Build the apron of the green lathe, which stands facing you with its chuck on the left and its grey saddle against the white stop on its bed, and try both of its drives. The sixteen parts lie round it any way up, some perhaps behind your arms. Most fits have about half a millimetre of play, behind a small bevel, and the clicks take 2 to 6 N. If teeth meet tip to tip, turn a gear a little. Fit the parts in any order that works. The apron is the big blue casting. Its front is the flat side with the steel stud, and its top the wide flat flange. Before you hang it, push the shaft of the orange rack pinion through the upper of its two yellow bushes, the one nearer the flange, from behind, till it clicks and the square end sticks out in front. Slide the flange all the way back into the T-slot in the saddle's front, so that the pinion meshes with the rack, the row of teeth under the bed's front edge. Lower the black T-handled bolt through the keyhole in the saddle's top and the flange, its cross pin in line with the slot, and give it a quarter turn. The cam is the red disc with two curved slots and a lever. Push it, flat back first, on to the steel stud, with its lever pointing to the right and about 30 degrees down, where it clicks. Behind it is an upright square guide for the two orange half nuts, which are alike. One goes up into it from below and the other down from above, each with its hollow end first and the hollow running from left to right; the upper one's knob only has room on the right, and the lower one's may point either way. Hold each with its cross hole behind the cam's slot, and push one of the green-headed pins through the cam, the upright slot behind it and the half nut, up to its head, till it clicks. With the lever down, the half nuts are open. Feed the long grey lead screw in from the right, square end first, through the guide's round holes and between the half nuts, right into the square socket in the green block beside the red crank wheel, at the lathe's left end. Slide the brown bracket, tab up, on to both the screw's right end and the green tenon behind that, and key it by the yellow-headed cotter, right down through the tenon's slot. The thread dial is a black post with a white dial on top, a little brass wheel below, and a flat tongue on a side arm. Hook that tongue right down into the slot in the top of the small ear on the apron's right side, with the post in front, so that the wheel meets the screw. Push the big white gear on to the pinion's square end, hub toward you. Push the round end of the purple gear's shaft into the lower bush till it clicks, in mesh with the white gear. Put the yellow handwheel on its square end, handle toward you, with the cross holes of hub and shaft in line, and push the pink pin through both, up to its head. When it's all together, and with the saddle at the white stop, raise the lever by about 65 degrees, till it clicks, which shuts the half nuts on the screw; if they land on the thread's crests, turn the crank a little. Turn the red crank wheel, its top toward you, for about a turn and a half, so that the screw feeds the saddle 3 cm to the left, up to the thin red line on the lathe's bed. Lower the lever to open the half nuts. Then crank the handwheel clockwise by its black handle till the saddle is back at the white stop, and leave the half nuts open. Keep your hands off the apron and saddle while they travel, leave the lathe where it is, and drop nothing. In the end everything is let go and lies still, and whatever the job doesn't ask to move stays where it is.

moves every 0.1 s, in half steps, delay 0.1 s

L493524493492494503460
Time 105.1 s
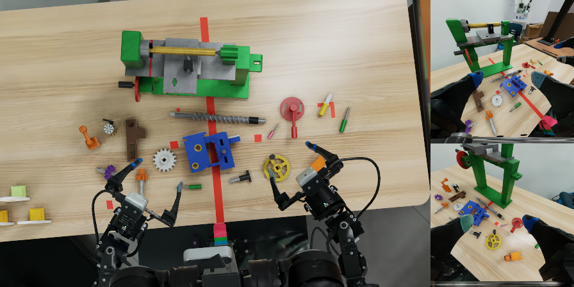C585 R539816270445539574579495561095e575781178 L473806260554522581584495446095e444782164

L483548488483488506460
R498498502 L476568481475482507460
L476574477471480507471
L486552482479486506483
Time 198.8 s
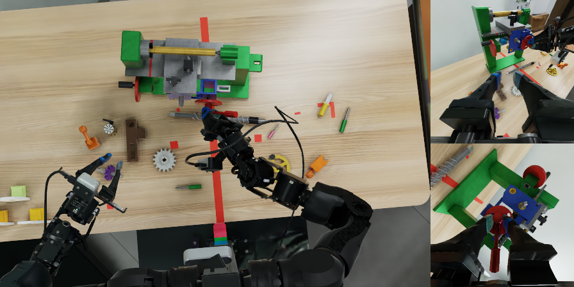C585 R494823296452546575437423507017e570788234 L448811267555530578582496443023e412752195

R501498514
R505496515502502498490
R509492515504504498490
R507494511
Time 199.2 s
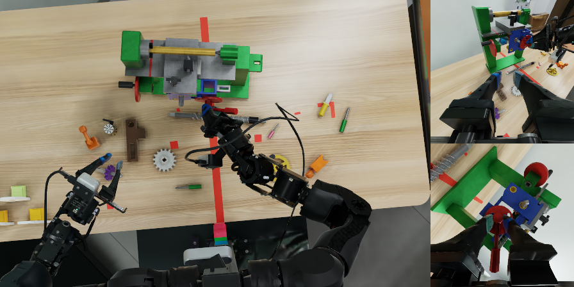C585 R494823298452546575437423507017e569788235 L448811267555530578582496443023e412752195

R511492515506504499490
R512490517506506499490
R512490517506506499490
R511490515506504499490
R511490513506504499490
R509490513506504499490
R511490513506504499490
R511492513506504499490
R509492513506504499490
R509492511504504498490
R509492511504504498518
R507492511504504500518
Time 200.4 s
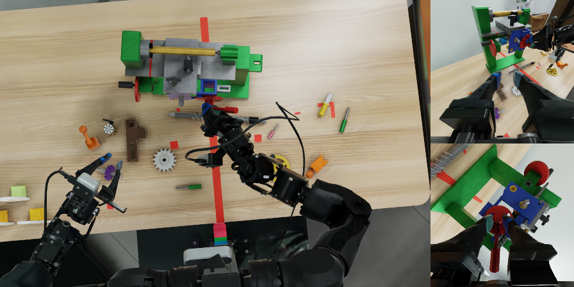C585 R494823298452545576437423506018e569788235 L448811267555530578582496443023e412752195

R505494507502502500515
hold
hold
hold
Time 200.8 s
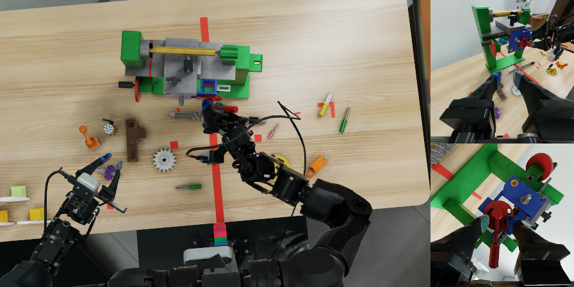C585 R496822300454544577436423506034e570788235 L448811267555530578582496443023e412752195

hold
R511490473
R525480450496500502500
R519504436481502506500
R499532430465502510500
R488544436460504514500
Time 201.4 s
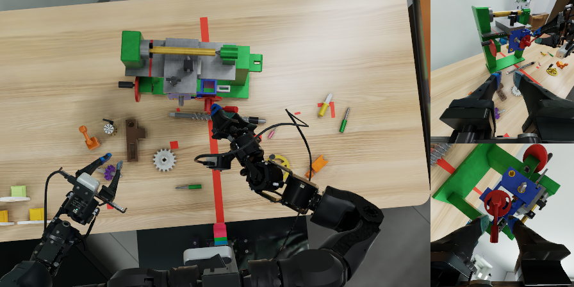C585 R500819293456547577440421514034e574787231 L448811267555530578582496443023e412752195

R487542446462506514500
R485548448460506514500
R479546446458504516500
R481544446458504514500e497506494
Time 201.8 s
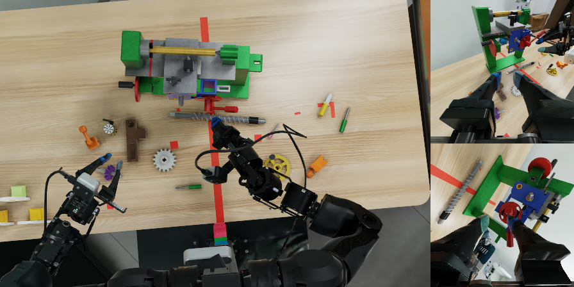C585 R500825287456559568450421536034e574789227 L448811267555530578582496443023e412752195

R483542446460504514500e498502496
R481542446462504514500
R485544448462506514500
R484544444460506516500
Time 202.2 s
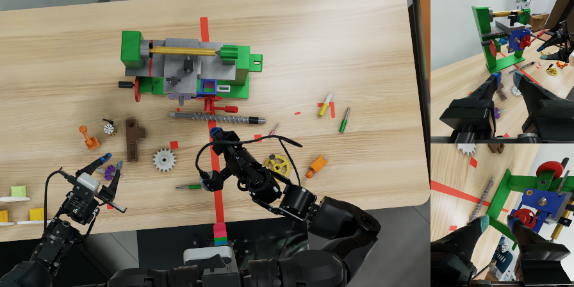C585 R499830281455568558459426554034e574790226 L448811267555530578582496443023e412752195

R484546444458504516500e499502494
R482544444458504516500e500500500
R485542446460504514500
R487540448462506514500
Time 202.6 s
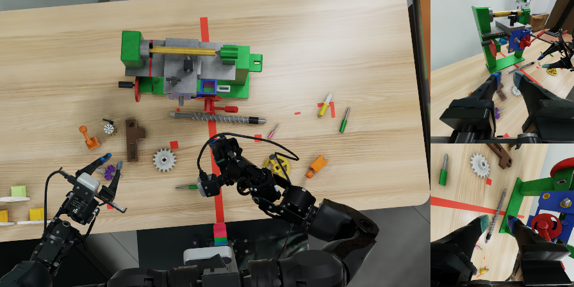C585 R497837273451575543471439574034e573791225 L448811267555530578582496443023e412752195

R485540446462506516500
R482540442460506518500
R483540446460506518500e498500500
R483538446460506516500e500498504
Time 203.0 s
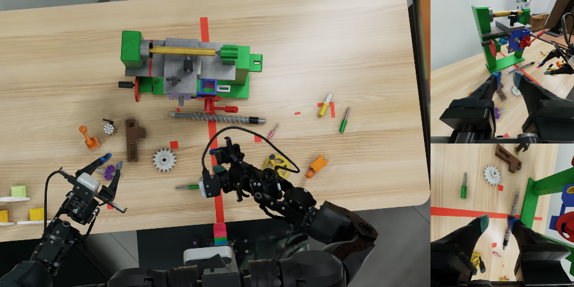C585 R496843267446579530483455588034e572792223 L448811267555530578582496443023e412752195

R486538444462504514500
R487538448462506516500
R487536448462506516500
R486524456473504511500
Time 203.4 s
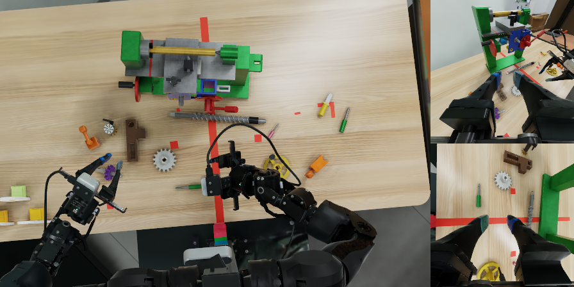C585 R495850260439578514494478597034e572792223 L448811267555530578582496443023e412752195

R486520460477502510500e499500506
R482518460476502514500e499498510
R488520461479500510500
R493516467481500508500
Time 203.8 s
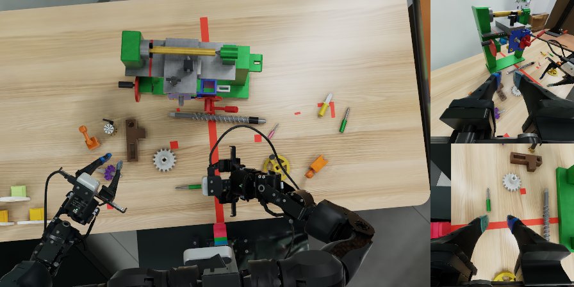C585 R494853257436576507499490599034e571792224 L448811267555530578582496443023e412752195

R489514467483500508500
R487514467483500508500
R483510466483500510500
R486510464483500510500e497498508
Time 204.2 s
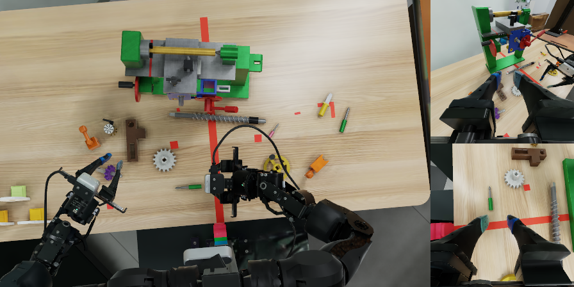C585 R495855256434575504501496600034e571792224 L448811267555530578582496443023e412752195

R487510467485500509500e499496510
R491508473492496503500
R496504481494498501500
R494500481494498503500
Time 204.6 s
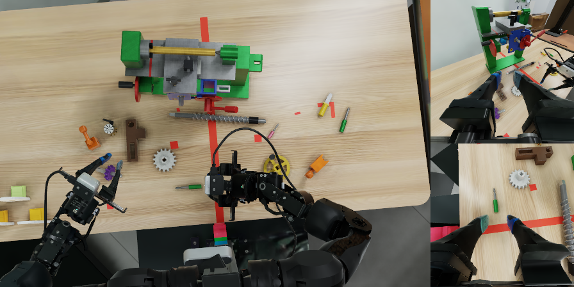C585 R493856253432573501503502600034e571792225 L448811267555530578582496443023e412752195

R492500479495496506500
R492500479496496504500
R498502484
R497500490
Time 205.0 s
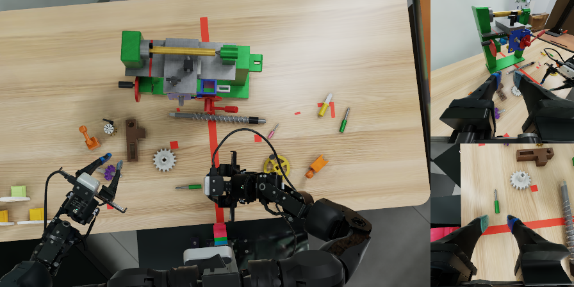C585 R493856252431573500502503600034e571792225 L448811267555530578582496443023e412752195

R497500494
R498500496
hold
hold
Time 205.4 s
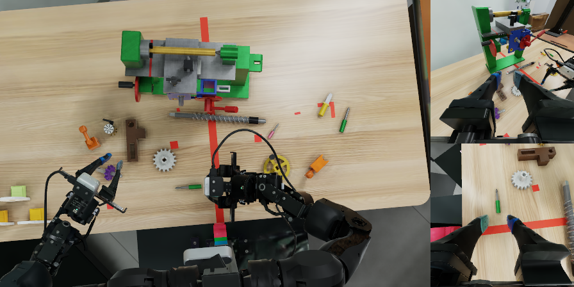C585 R493856252431573499502503600034e570792225 L448811267555530578582496443023e412752195

hold
R486512501
R478520500500500502500
R474522501
R485514505
R487512505
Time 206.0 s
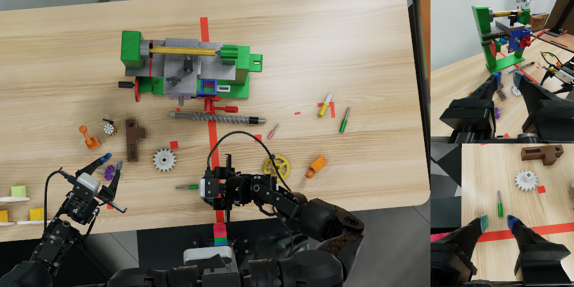C585 R489860250430572497501505600034e567794225 L448811267555530578582496443023e412752195

R487512507
R483512504
R487508505
R489508505
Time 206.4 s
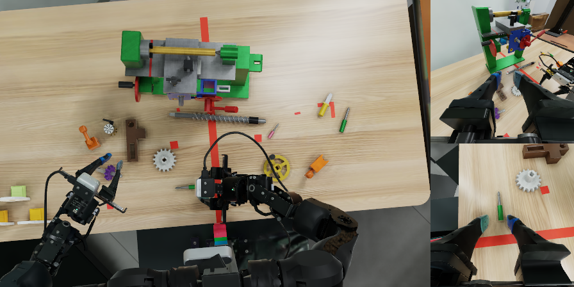C585 R487862250431572497501505600034e564795226 L448811267555530578582496443023e412752195

R489508505
R487510505
R489506505502500500465
R495502506502500500465
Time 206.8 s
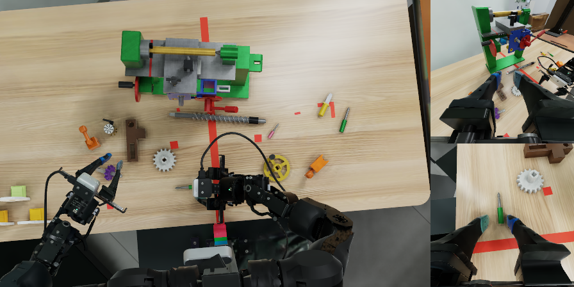C585 R486864250430572497501505600028e562796226 L448811267555530578582496443023e412752195

R497498506502500500479
R497498506502500500490
R497498506502500500490
R497498506502500500490
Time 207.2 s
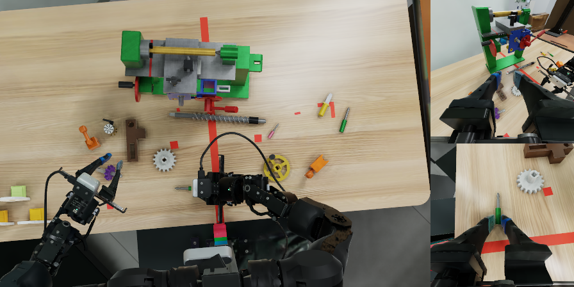C585 R486864250430572497501505600011e562796226 L448811267555530578582496443023e412752195

R498498504
hold
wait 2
R490474501
R482446502496496500490
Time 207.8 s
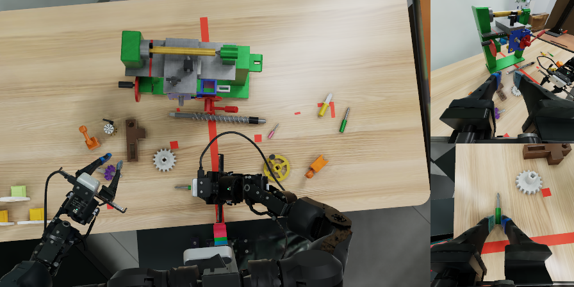C585 R485863251432573498501504600010e561796227 L448811267555530578582496443023e412752195

R455454503494492501490
R451482511494490499490
R451498505492492497490
R463502504494494497490
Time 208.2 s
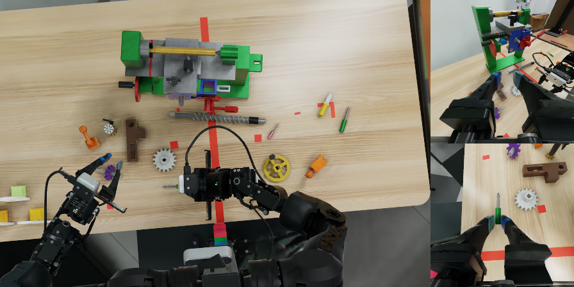C585 R476857252432572491496509600010e557796230 L448811267555530578582496443023e412752195

R472504503494494497490
R484504500
R492510501
R496516498
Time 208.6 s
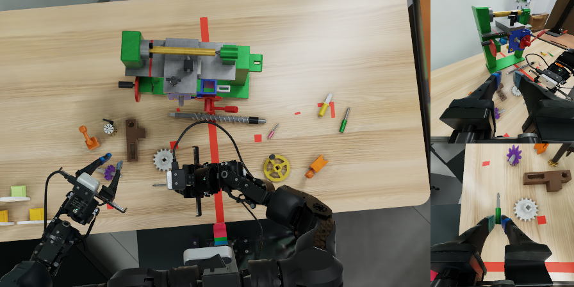C585 R472857253432573488494511599010e551797232 L448811267555530578582496443023e412752195

R496518498
R496510498
R500510500
R500512500e493496509
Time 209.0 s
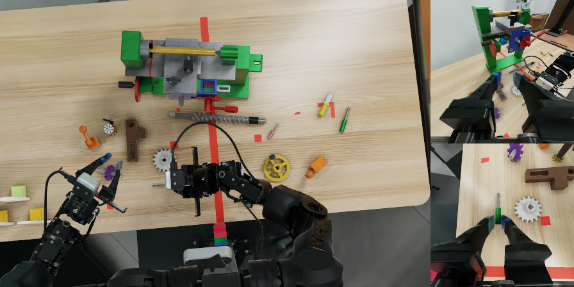C585 R471860252433573487494511599010e549797233 L448811267555530578582496443023e412752195

R500516500
R502512500
R502506498
hold
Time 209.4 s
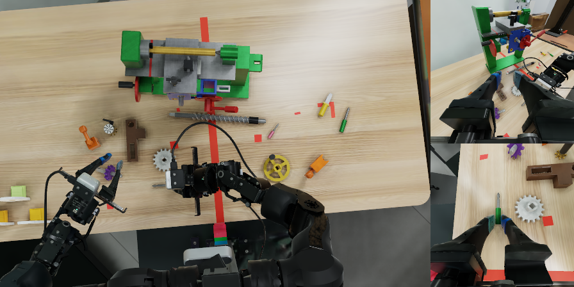C585 R471862252433573487493511599010e548796234 L448811267555530578582496443023e412752195

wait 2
R500502498
R500506498
R500508498
R500508498
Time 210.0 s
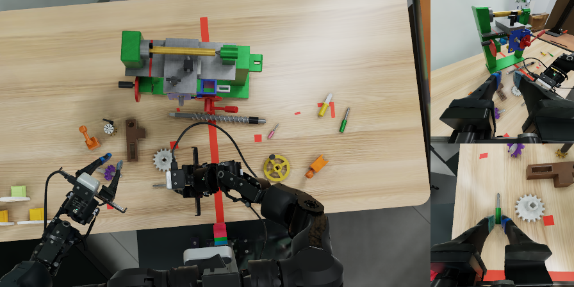C585 R471863252433573487493511599011e548796234 L448811267555530578582496443023e412752195

R500506500
R500506500
hold
hold
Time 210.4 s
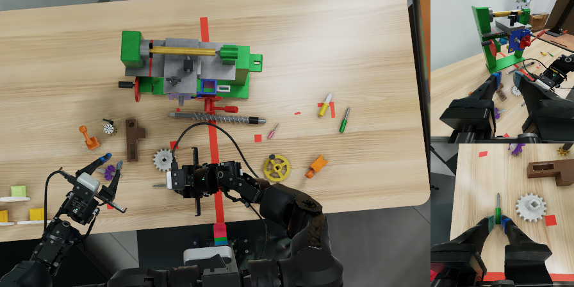C585 R471864252432573487494512599011e547796234 L448811267555530578582496443023e412752195

hold
hold
R500502500500498500515
R500502500500498500515
R502502500500500500512
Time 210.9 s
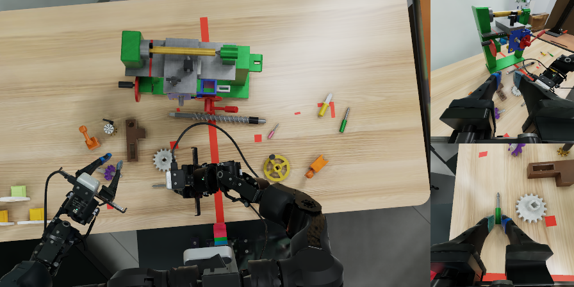C585 R471864252433573487493511599023e547796234 L448811267555530578582496443023e412752195

hold
hold
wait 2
R514484501
R528468503
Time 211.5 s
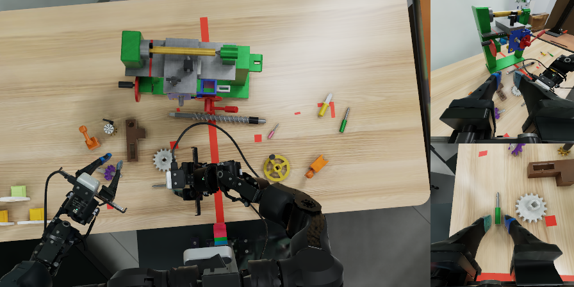C585 R471864252433573487493511599024e548796234 L448811267555530578582496443023e412752195

R536462506504506500508
R530464501506510503508
R517474496510512505505
R509484495512512505500
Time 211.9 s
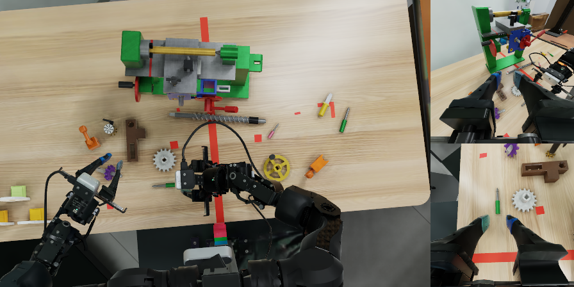C585 R478857254432573494498506600031e557796231 L448811267555530578582496443023e412752195

R503494492506508503500
R502498496
hold
hold
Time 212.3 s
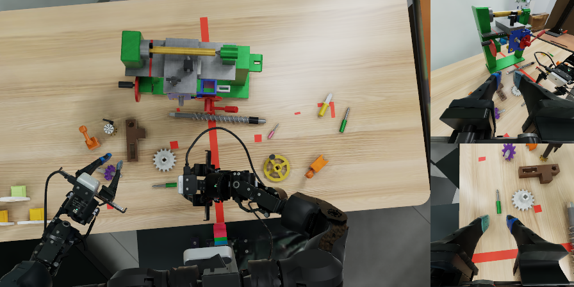C585 R478856252431572498501504600031e559796229 L448811267555530578582496443023e412752195

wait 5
R488512501
R478520500500500502500
R474522499
R482516498
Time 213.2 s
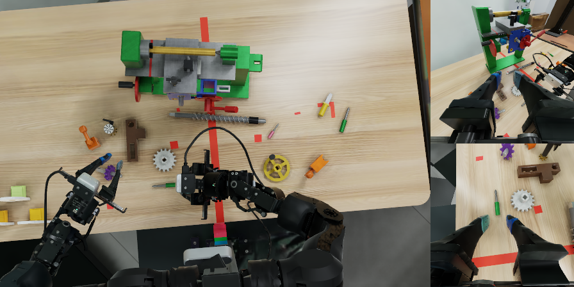C585 R476859253430572499502504600031e557797229 L448811267555530578582496443023e412752195

R486514499
R484512500
R482510500e477508494
R486508501e483506492
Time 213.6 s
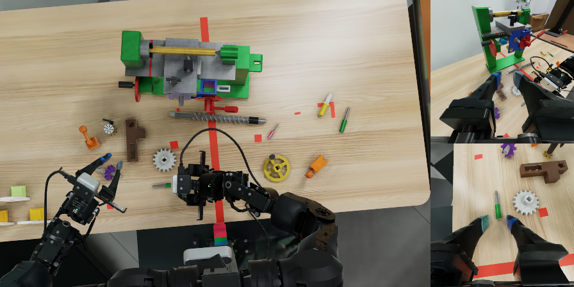C585 R473862253431572499501503600031e553798229 L448811267555530578582496443023e412752195

R486506503
R488510497
R486510499
R490506499500500502468
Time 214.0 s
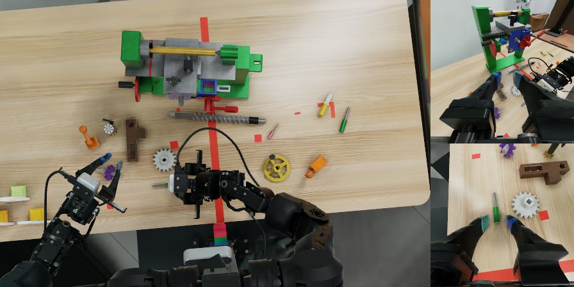C585 R471863253430572499503504600031e550798229 L448811267555530578582496443023e412752195

R494502497502500502468
R496500498502498500481
R496500498500498500490
R496500498500498500490
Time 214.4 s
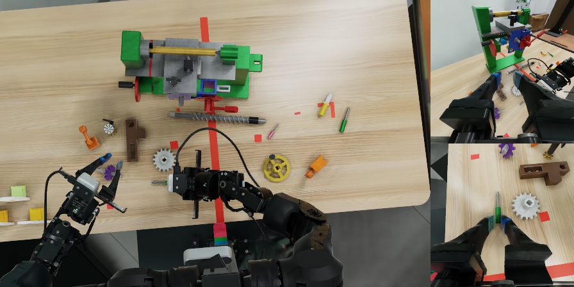C585 R471864254430571500503503600011e549798229 L448811267555530578582496443023e412752195

R496500498500498500490
R496500498
hold
hold
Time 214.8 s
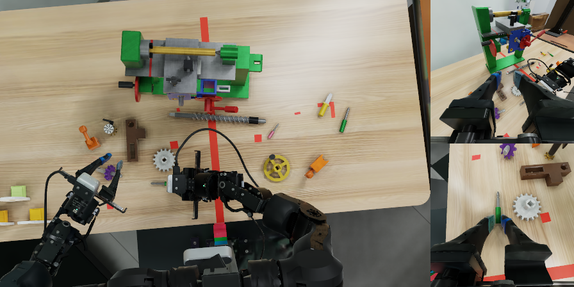C585 R470864253430571499502503600011e550798229 L448811267555530578582496443023e412752195

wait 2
R502474498498498498490
R504448498496496498490
R504456502490490497490
R506486505487484493490
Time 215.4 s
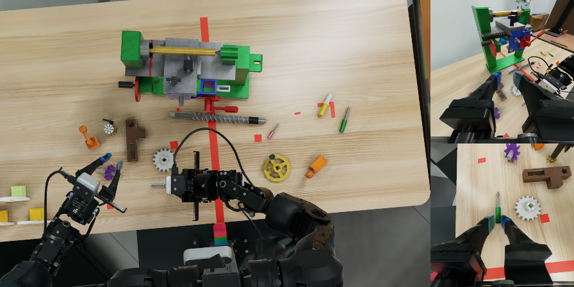C585 R471859251432573494499507600010e551798229 L448811267555530578582496443023e412752195

R505508509493490493490
R499512510
R498512504
R500512500
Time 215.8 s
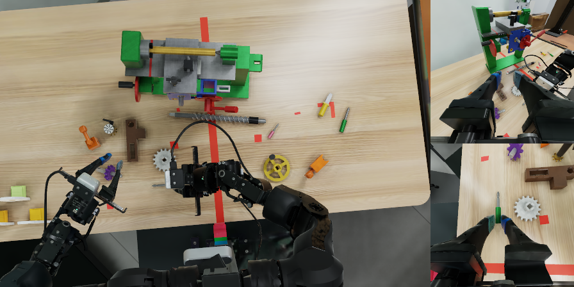C585 R472860252435575487493511599010e549797232 L448811267555530578582496443023e412752195

R498512502
R498512502
R498506504
R498500504
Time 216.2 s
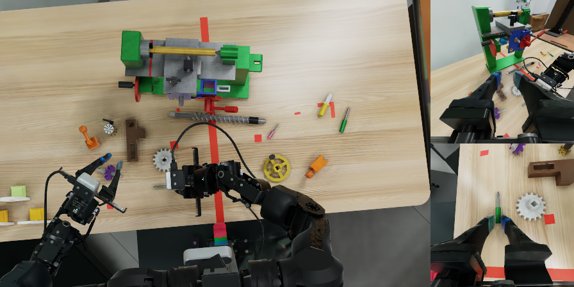C585 R472863252435575486493512599010e548797232 L448811267555530578582496443023e412752195

R495496506
R498496504
R498496504
R498496502
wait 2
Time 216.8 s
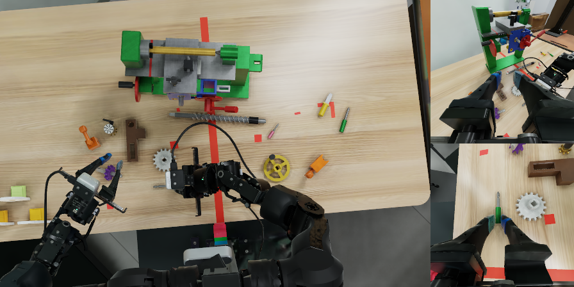C585 R472863252435575486493512599010e548797232 L448811267555530578582496443023e412752195

hold
hold
R502504502
R500506502500502498490
R502508502
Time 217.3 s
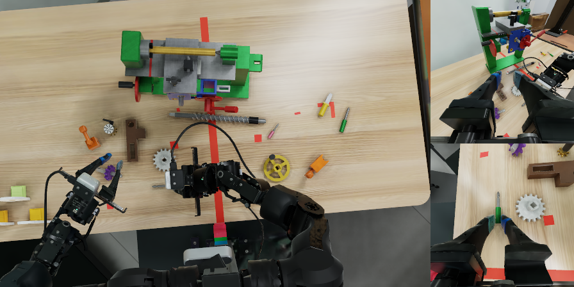C585 R472863252435574487493512599010e548797232 L448811267555530578582496443023e412752195

R498506500
R500508498
R500508498
R500506498
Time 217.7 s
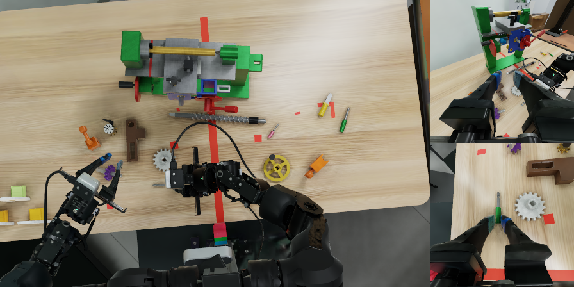C585 R472864253435575488494512599010e547797233 L448811267555530578582496443023e412752195

R500504498
R500504498
R500504498
R500504498
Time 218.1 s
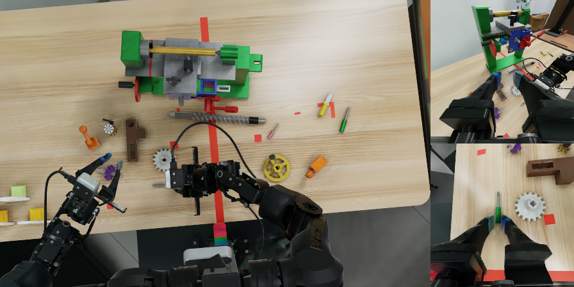C585 R471864253434574487494512599010e547797233 L448811267555530578582496443023e412752195

hold
R502504498
R502504498
R504502500
R500500500
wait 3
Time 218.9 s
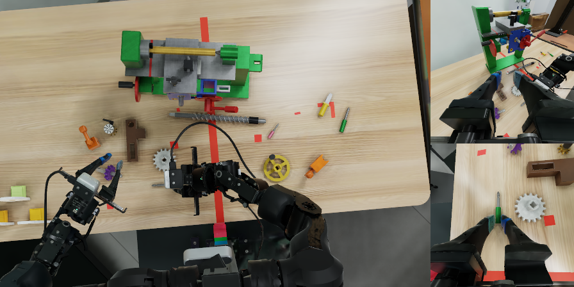C585 R471864253435575487494512599010e546797233 L448811267555530578582496443023e412752195

hold
R500500502500500502515
R500500502500500502515
R500500500500500500512
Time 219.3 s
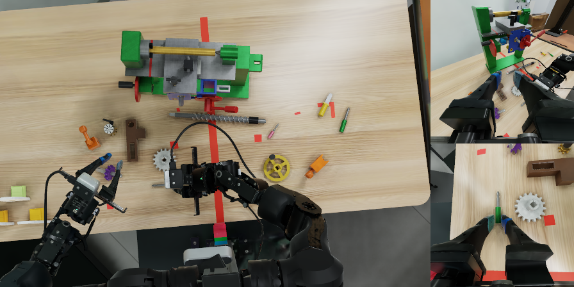C585 R472864253435575487494511599022e546797233 L448811267555530578582496443023e412752195

hold
hold
hold
hold
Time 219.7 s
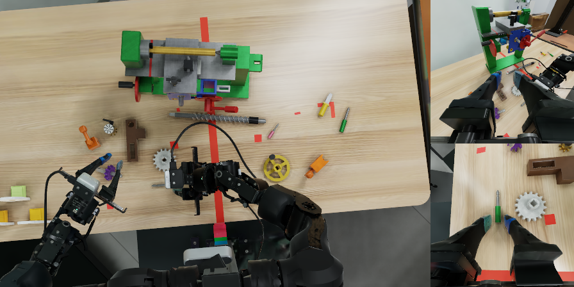C585 R472864253435575487494511599024e547797233 L448811267555530578582496443023e412752195

R514482499
R528468501498502502500
R534462503504506504508
R530464501507508507509
R515474495509510509505
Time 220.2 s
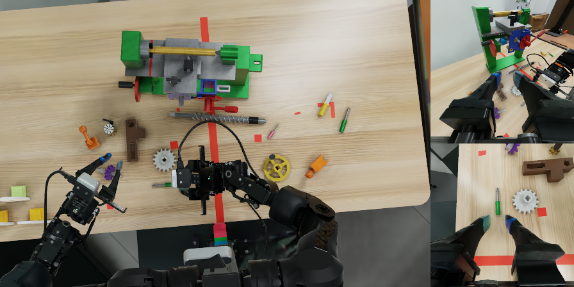C585 R477858253434574491497509600031e554797231 L448811267555530578582496443023e412752195

R507486495511512509500
R501494494508506505500
R503498494
hold
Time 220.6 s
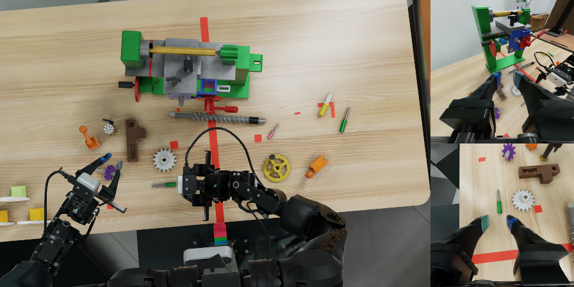C585 R477856252431572498501504600032e559797227 L448811267555530578582496443023e412752195

hold
R504500502
R504500502
hold
hold
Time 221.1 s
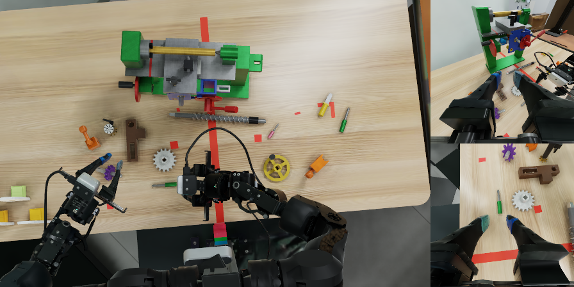C585 R478856252431572498501504600032e558797227 L448811267555530578582496443023e412752195

hold
R490512503
R479522506
R476524504
R482514502
R486514501
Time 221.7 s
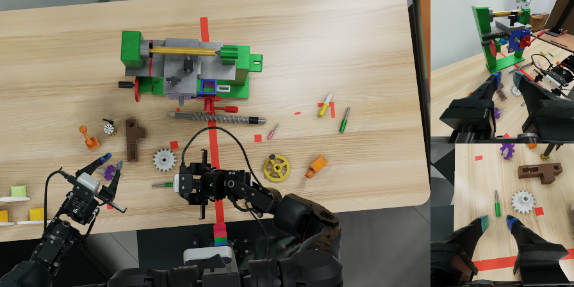C585 R475859253431572499502504600032e555798228 L448811267555530578582496443023e412752195

R486512501
R484512498
R488508499
R488508499
